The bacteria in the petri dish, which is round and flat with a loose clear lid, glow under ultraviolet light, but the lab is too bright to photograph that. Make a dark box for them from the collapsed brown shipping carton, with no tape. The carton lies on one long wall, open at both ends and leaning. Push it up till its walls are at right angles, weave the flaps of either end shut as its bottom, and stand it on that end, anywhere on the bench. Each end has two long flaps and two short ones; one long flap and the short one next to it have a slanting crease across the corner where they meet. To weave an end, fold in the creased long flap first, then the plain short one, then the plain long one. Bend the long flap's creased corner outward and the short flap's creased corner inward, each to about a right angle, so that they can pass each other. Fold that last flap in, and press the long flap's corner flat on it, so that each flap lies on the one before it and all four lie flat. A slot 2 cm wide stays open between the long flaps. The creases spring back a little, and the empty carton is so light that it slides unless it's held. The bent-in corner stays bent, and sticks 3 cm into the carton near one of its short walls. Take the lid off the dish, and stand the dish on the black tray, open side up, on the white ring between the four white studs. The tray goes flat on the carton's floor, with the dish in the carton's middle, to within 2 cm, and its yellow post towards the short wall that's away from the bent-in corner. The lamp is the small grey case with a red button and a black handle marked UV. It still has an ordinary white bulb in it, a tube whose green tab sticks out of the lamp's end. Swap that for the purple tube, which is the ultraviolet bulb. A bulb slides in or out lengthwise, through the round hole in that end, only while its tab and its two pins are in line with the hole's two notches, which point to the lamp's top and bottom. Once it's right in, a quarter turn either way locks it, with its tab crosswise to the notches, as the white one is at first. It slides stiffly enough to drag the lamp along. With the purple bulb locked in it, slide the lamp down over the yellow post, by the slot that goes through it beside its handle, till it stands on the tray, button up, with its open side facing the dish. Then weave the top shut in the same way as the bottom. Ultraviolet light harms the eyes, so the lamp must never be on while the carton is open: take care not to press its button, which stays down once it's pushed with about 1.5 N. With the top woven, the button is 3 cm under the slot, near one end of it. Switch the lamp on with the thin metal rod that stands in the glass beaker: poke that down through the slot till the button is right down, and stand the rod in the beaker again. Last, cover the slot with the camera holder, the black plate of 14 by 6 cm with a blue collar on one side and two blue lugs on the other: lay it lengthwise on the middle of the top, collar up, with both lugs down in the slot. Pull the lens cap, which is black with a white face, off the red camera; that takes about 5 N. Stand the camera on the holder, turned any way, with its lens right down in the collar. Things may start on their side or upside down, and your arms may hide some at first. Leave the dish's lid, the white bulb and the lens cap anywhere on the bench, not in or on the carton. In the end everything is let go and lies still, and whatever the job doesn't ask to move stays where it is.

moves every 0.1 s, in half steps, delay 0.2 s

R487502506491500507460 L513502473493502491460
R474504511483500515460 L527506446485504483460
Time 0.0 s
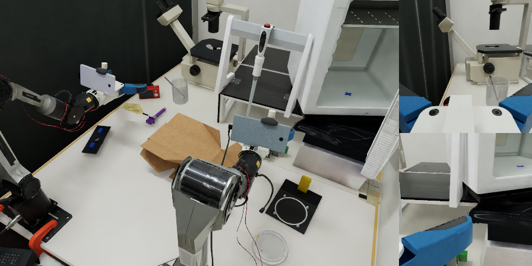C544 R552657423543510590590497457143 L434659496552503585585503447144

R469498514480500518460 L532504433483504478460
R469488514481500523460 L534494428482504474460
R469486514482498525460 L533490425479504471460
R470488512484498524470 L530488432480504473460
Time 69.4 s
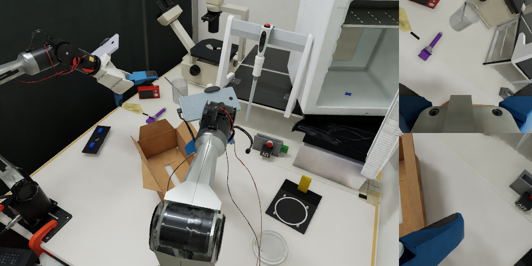C544 R507662403496582557597490521117 L449652459553572544580440502045

R578516464492516493500
R555510474494512493500
R554512471492512493500
R561516464490514494500
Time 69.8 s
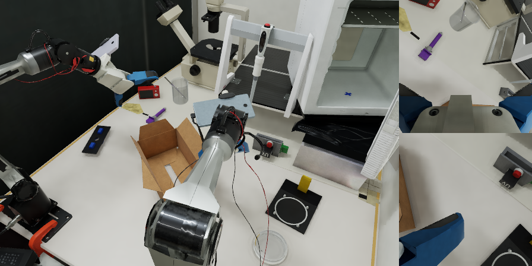C544 R517664398502585553599490513117 L449652459553572544580440502045

R571524455488516493500
R553518467491512495500
R550524464489510496500
R556528455486512497500
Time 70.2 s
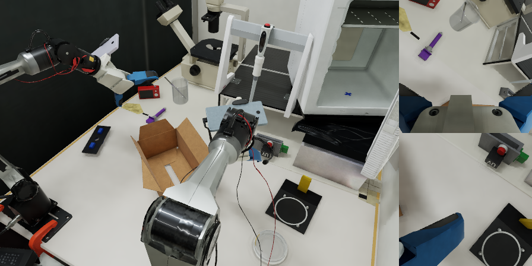C544 R525667391507588548599489506117 L449652459553572544580440502045

R564536445482516497500
R547528460486512497500
R543530456485510499500
R546534447485512501500
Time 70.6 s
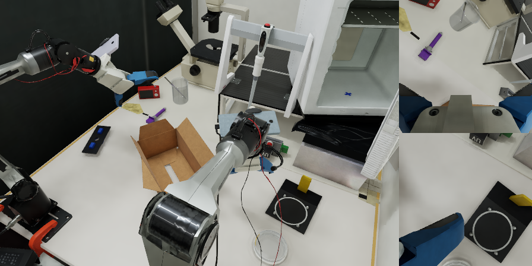C544 R533670384510591541599489499117 L449652459553572544580440502045

R550542436480516501500
R538532452485510501500
R530532449484510502500
R530536439481512504500
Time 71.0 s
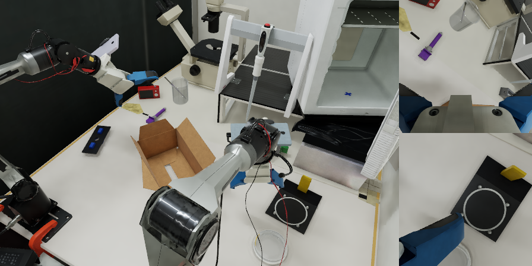C544 R539675376512594533599490492117 L449652459553572544580440502045

R533544427479514505500
R525534445483508504500
R520534441483508504500
R518536436483508506500
